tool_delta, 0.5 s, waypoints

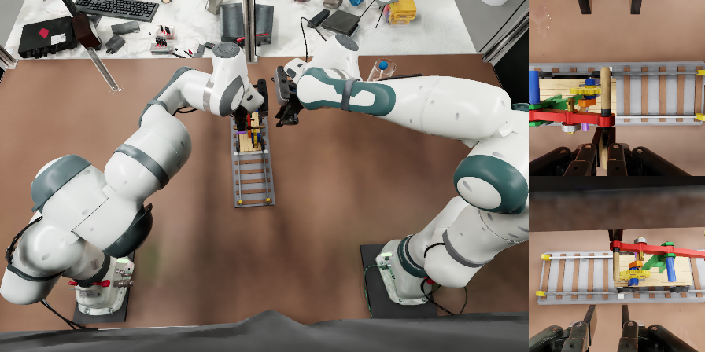R 67 852 595, -42 91 -3, -8 0 100, 29. L -60 894 593, 7 100 1, 8 0 -100, 10. Camera 1117, 1 91 41, 100 -2 0

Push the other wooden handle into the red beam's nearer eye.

R500500500500500500501 L500464498500500500491
